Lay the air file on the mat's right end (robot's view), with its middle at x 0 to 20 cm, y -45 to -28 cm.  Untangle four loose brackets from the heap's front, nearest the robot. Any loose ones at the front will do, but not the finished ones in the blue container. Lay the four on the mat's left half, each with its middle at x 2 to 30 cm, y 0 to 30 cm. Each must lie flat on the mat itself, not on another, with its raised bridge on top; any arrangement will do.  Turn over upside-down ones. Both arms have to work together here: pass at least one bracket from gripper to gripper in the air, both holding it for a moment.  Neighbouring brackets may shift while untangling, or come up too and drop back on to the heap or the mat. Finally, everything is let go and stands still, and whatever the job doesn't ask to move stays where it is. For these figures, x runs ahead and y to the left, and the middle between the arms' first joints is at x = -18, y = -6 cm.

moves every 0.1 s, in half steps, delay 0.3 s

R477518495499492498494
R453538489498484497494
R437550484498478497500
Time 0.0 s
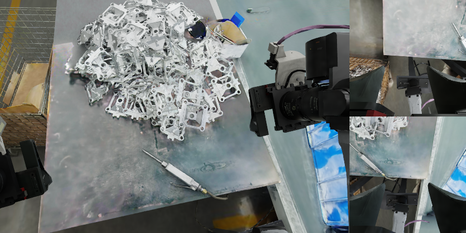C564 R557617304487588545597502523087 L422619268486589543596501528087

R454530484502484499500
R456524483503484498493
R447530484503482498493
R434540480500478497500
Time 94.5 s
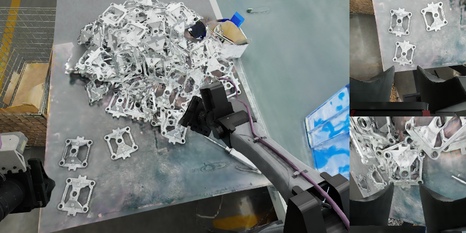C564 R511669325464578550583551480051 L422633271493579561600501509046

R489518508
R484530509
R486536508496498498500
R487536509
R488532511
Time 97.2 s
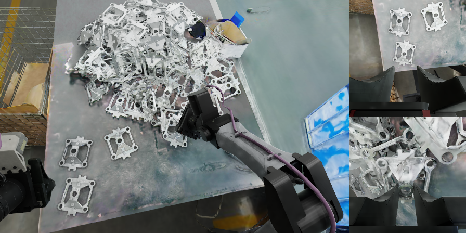C564 R505679323462581546584550480027 L422633271493579561600501509046

R526414474509502499490
R524412475509502499490
R517430493510502500490
R508442511514502502490
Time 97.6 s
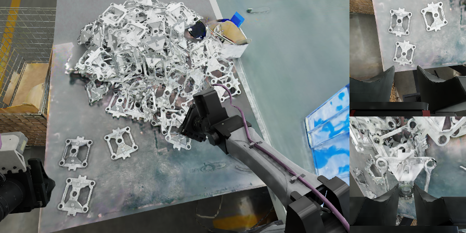C564 R508670318462581546584550480027 L422633271493579561600501509046

R506454518514502502490
R506458518513502501490
R506458518513502501490
R504458517513502501490
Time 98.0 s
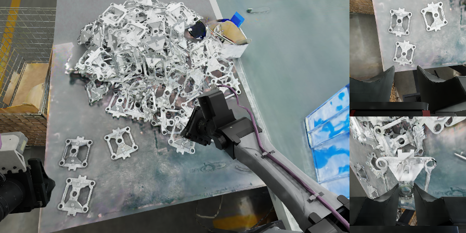C564 R510665314463581545584550479027 L422633271493579561600501509046

R506458518513502501490
R506458518513502501490
R504458517513502501490
R506458518513502501490
R506458518513502501490
R504458517513502501490
R504458519513502501490
R504458517513502501490
R506458518513502501490
R506458518513502501490
R506458518513502501490
R504458517513502501490
R506458518513502501490
R504460519511502502490
R503466518510502500490
R504468517510502500490
R504468517510502500490
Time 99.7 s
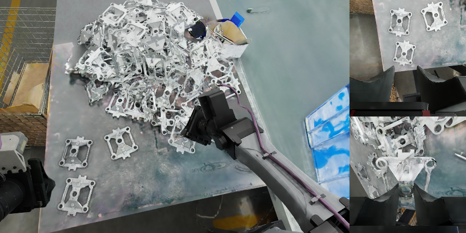C564 R510664314463581546584550480027 L422633271493579561600501509046

R504468517510502500490
R506470515510502500490
R482476498508496494490
R459484480507488485490
R438490465506484481490
R453488482507490485490
R458500486504492482490
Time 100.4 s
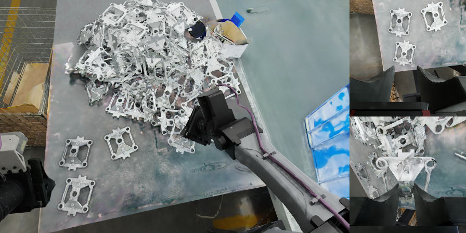C564 R509664313463581545585549481027 L422633271493579561600501509046

R457508481503492480490
R440512471504488478490
R456506483503494483490
R455504485504494482490
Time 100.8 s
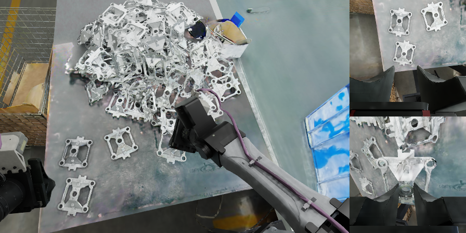C564 R500664305466584541591541491027 L422633271493579561600501509046

R453504482504494482490
R436508472505488479490
R454506484504494485490
R452506485506494484490
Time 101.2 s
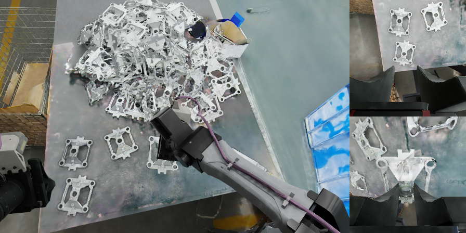C564 R491667298471588537595532499027 L422633271493579561600501509046

R450506482503494480490
R433510472505488479490
R450510482504492485490
R453510482504492485490
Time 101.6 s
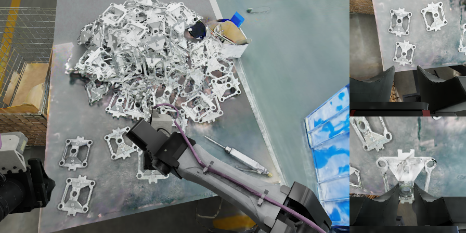C564 R483670292477591533597522507027 L422633271493579561600501509046

R449508480504492482490
R432512470506488481490
R448512478505492487490
R456528487506494488490
